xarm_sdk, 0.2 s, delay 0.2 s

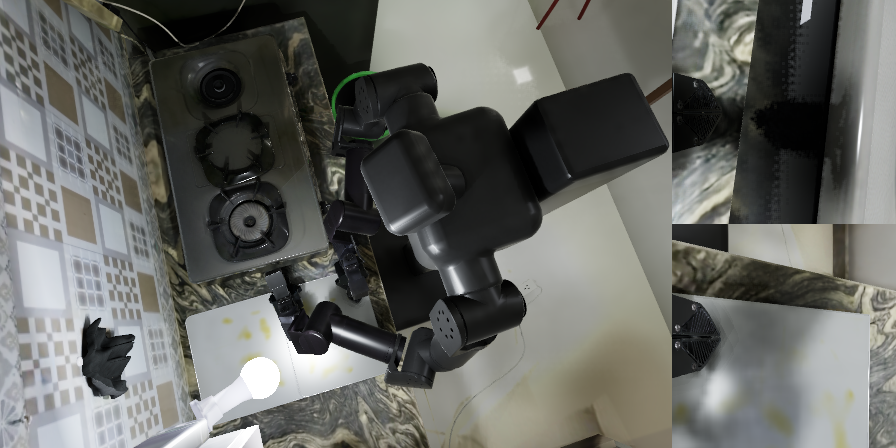R 173 111 27, 0 53 -85, 100 0 0, 0. L 379 -14 19, 6 -58 -81, -100 -9 -1, 0. Camera 256 168 1394, -7 -21 -97, -96 30 0
right.set_servo_cartesian([172.5, 110.6, 26.6, 179.8, -32.2, 90.4])
right.set_gripper_position(0)
left.set_servo_cartesian([379.4, -13.6, 19.2, -179.3, -35.9, -85.4])
left.set_gripper_position(0)

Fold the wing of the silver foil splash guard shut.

right.set_servo_cartesian([172.2, 105.4, 22.4, 179.8, -31.9, 90.4])
left.set_servo_cartesian([377.0, -5.6, 16.8, -179.7, -35.5, -85.0])
